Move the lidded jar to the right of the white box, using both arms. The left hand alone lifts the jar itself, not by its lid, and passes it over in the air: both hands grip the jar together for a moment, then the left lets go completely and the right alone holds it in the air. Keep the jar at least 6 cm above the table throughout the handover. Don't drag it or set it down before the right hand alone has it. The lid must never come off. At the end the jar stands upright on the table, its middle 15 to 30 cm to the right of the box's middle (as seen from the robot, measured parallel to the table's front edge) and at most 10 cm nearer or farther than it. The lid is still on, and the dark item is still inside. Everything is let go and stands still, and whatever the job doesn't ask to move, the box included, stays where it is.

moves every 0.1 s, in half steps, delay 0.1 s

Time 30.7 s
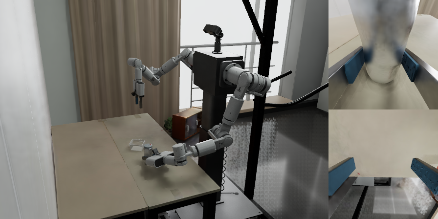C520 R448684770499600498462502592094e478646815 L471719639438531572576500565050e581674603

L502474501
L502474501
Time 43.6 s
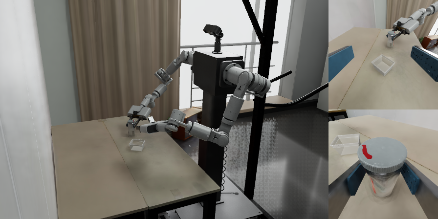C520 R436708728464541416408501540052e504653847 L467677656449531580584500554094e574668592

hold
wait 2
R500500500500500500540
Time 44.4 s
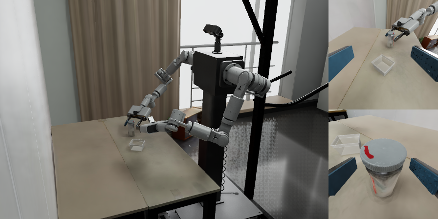C520 R437708728464541416408501539094e504653848 L467677656449531580584500554094e574668592

R507486520
R509486522
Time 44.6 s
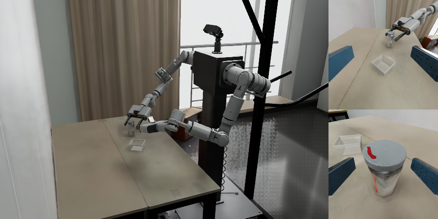C520 R438707730465541416408501539094e504652849 L467677656449531580584500554094e574668592

R509486522
R509486522
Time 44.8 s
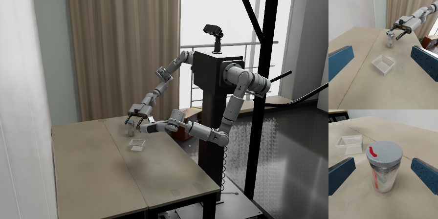C520 R439705732465541416408501539094e505650852 L467677656449531580584500554094e574668592

R509486522
R508488518
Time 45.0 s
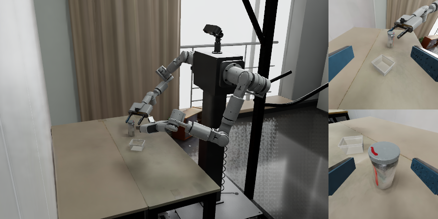C520 R440703734465541416408501539094e506649854 L467677656449531580584500554094e574668592

R509488516
R509486521
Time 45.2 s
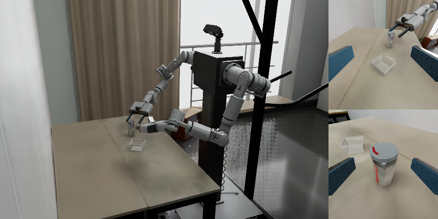C520 R441702736465541416408501539094e507647856 L467677656449531580584500554094e574668592

R509486522
R509486522
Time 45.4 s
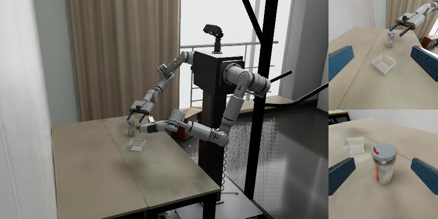C520 R441701738464541416408501539094e507646858 L467677656449531580584500554094e574668592

R509486522
R509486521
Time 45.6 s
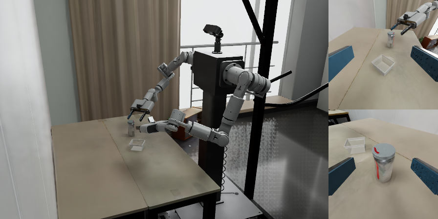C520 R442699741464541416408501540094e509644861 L467677656449531580584500554094e574668592

R507490515
R504496508
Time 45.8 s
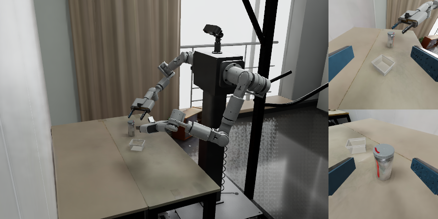C520 R443698742464541416408501539094e509643862 L467677656449531580584500554094e574668592

hold
hold
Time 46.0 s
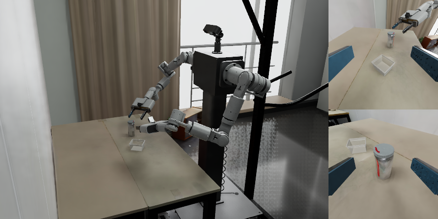C520 R443698743464541416408501539094e510642862 L467677656449531580584500554094e574668592

hold
hold
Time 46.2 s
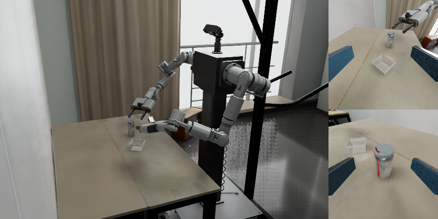C520 R443698743464541416408501539094e510642862 L467677656449531580584500554094e574668592

hold
hold
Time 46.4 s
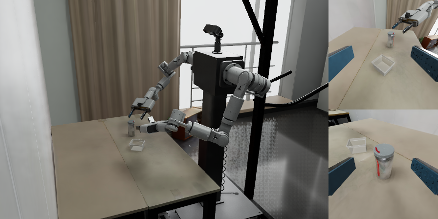C520 R443698743464541416408501539094e510642862 L467677656449531580584500554094e574668592

hold
hold
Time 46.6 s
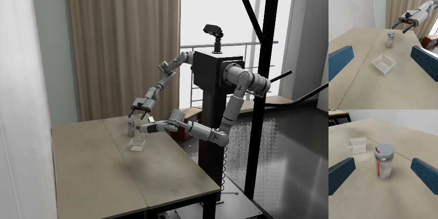C520 R443698743464541416408501539094e510642862 L467677656449531580584500554094e574668592

hold
hold
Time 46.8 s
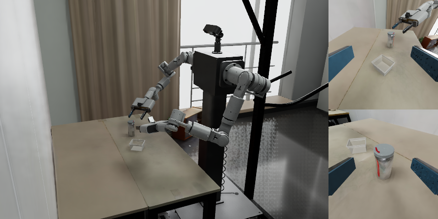C520 R443698743464541416408501539094e510642862 L467677656449531580584500554094e574668592

hold
hold
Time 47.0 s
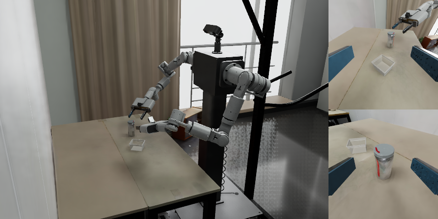C520 R443698743464541416408501539094e510642862 L467677656449531580584500554094e574668592

hold
hold
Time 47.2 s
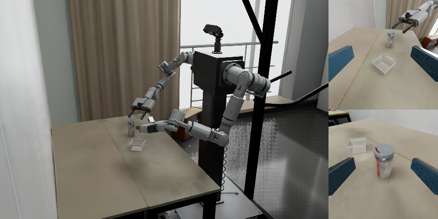C520 R443698743464541416408501539094e510642862 L467677656449531580584500554094e574668592

done
